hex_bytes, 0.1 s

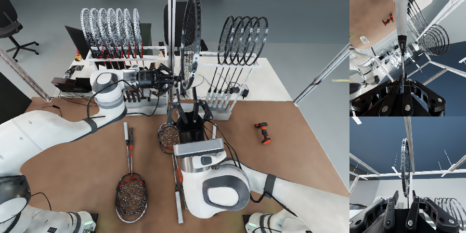R 42 325 322, -13 -56 82, 99 -4 13, 47. L 32 436 507, 100 0 6, -5 -56 83, 8. Camera 1116, 2 81 58, 100 -3 0

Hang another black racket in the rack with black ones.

7F97F88558008008007A8800800800800800800FFF
